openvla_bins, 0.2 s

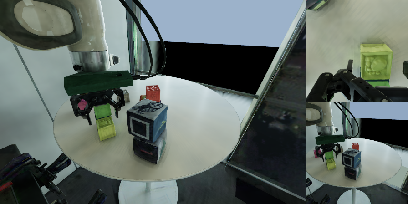R -164 60 396, -3 87 49, -88 21 -42, 79. Camera 324, 3 -87 -49

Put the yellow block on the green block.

128 129 129 128 128 128 232
